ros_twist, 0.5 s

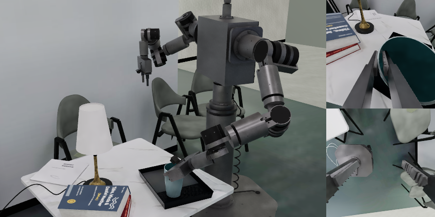R 292 -436 270, -3 1 -100, 2 -100 -1, 78. L 470 426 138, 41 -71 -58, -84 -54 7, 8. Camera 941 1681 905, -32 -88 -34, -94 34 0

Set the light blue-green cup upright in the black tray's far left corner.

right_twist: {linear: {x: 0.000, y: 0.000, z: 0.000}, angular: {x: 0.00, y: 0.00, z: 0.00}}
right_gripper: {position: 0.078}
left_twist: {linear: {x: 0.000, y: 0.001, z: -0.016}, angular: {x: 0.00, y: 0.00, z: 0.00}}
left_gripper: {position: 0.000}
